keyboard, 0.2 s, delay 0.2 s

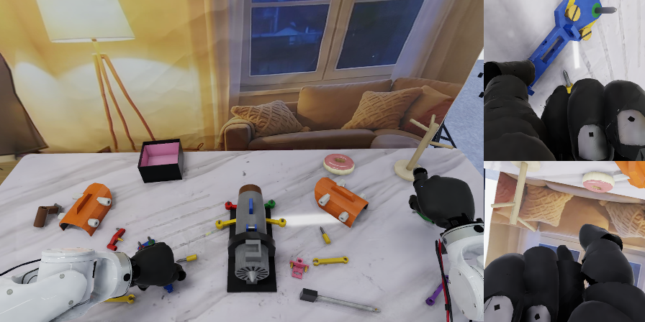R 382 494 403, -7 74 67, -46 57 -68, 23, tips -54 -114 190, -44 -146 199, -50 -116 104, -25 -109 113, -14 -106 108. L -204 651 294, -15 97 21, 81 0 59, 33, tips -23 117 209, -10 148 210, -23 116 122, -2 109 119, 11 106 111. Camera 703, -1 70 71, 100 2 0

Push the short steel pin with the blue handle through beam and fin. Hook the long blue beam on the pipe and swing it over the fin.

R> d14 f7 s4 i1 e6 j5 z3 L> z3
